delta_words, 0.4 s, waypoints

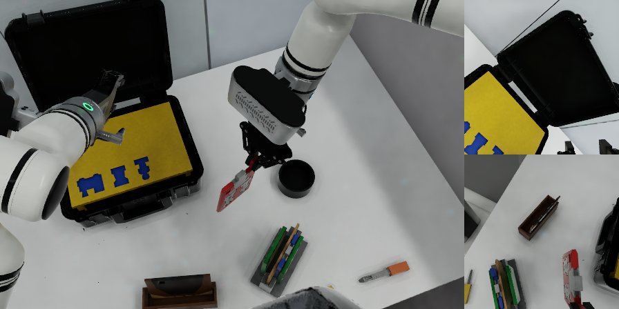R 36 591 313, -25 96 -15, -69 -7 72, 7. L -183 512 388, 0 66 75, 39 -69 60, 36. Camera 841, 0 88 48, 100 0 0

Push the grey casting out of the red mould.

R down 1 away 1 tipaway 0 close 7 L right 74 down 23 near 55 tipnear 8 ccw 13 tipright 33 close 1
